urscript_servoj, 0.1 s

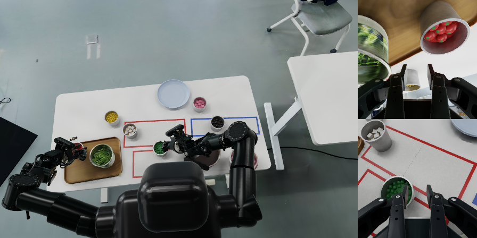R joints 83 -9 -24 93 -49 -5 -35, 378 -3 106, 45 36 -81, 49 -86 -12, 35. L joints -80 66 47 -75 87 5 -24, 372 443 114, 53 -21 -82, 48 87 10, 34. Camera -36 -47 1313, 40 -1 -91, -7 -100 -2
servoj([1.4448, -0.1589, -0.4124, 1.6308, -0.8562, -0.0936, -0.6127]) # right
rq_move(153) # right
servoj([-1.3993, 1.1574, 0.8270, -1.3121, 1.5264, 0.0907, -0.4172]) # left
rq_move(156) # left

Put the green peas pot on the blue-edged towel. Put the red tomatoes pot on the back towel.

servoj([1.4693, -0.1236, -0.4487, 1.6109, -0.8314, -0.1190, -0.5919]) # right
rq_move(152) # right
servoj([-1.3629, 1.1570, 0.8281, -1.2870, 1.5240, 0.1334, -0.4287]) # left
rq_move(151) # left
